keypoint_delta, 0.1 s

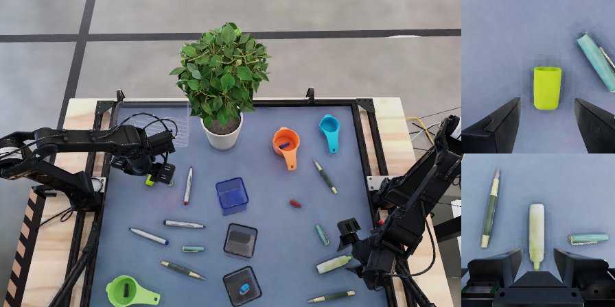R 335 1000 122, -32 94 -11, -34 0 94, 47. L -252 989 372, -1 100 1, 95 1 -30, 42. Camera 1035, 1 91 41, 100 -1 0

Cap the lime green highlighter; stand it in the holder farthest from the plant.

R494516497500499505502499496 L501522501503500496495500500
